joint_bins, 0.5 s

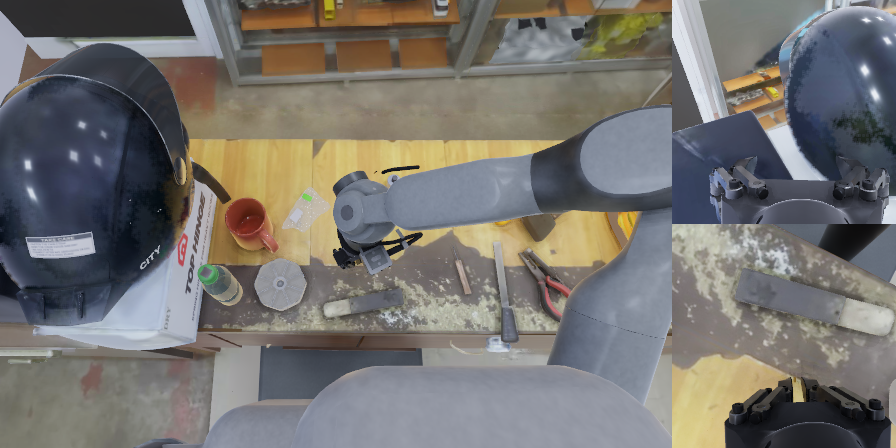R joints 54 74 -105 110 -9 26 -45, 349 -26 19, 0 0 -100, -44 90 0, 13. L joints 147 -31 -142 -91 -48 35 80, 301 570 370, 72 -40 -57, -48 -88 0, 89. Camera 112 17 926, 34 0 -94, -1 -100 0

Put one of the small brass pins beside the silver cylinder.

120 125 132 126 124 127 123 34 128 128 128 128 128 128 128 255
